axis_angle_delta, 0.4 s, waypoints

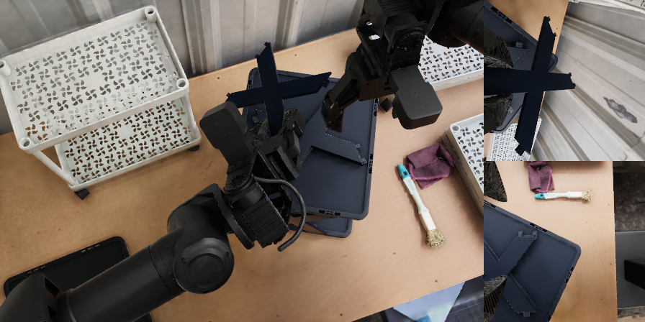R 440 -255 285, -21 2 -98, 6 100 1, 90. L 502 -126 281, 68 -40 -61, -7 -86 50, 32. Camera 175 51 1131, 31 -11 -95, -33 -94 0

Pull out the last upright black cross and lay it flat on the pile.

right position: -0.1 -0.7 0.5; rotation: -0.86 0.26 -0.44 0.5; gripper: 8.8
left position: -1.6 -1.0 -2.3; rotation: 0.62 -0.64 -0.46 13.1; gripper: 0.0
